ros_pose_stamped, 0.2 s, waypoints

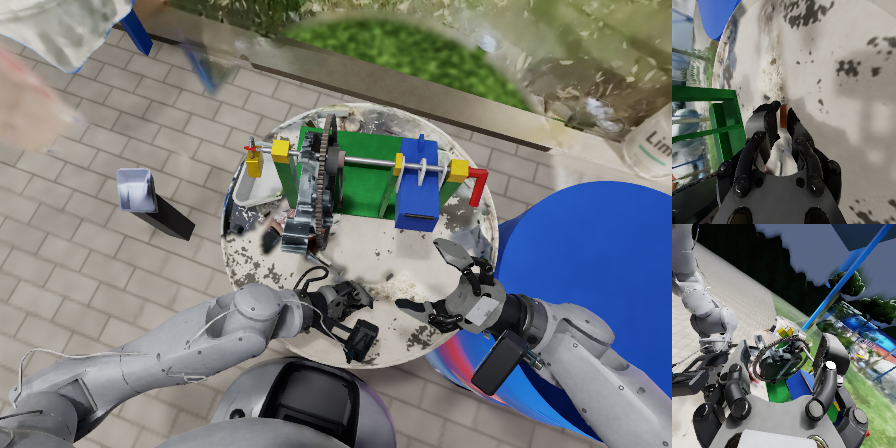R 336 -83 309, 8 96 27, 80 -23 55, 90. L 317 -36 29, 40 -69 -61, -75 15 -65, 8. Camera 233 -4 805, 27 8 -96, 28 -96 0
right_pose: {position: {x: 0.3360, y: -0.0831, z: 0.3087}, orientation: {x: -0.301, y: -0.523, z: -0.723, w: 0.336}}
right_gripper: {position: 0.0896}
left_pose: {position: {x: 0.3168, y: -0.0359, z: 0.0290}, orientation: {x: 0.483, y: -0.756, z: 0.441, w: 0.020}}
left_gripper: {position: 0.0080}

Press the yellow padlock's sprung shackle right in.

right_pose: {position: {x: 0.3361, y: -0.0831, z: 0.3086}, orientation: {x: -0.302, y: -0.523, z: -0.723, w: 0.336}}
right_gripper: {position: 0.0904}
left_pose: {position: {x: 0.3158, y: -0.0350, z: 0.0238}, orientation: {x: 0.483, y: -0.757, z: 0.439, w: 0.019}}
left_gripper: {position: 0.0000}
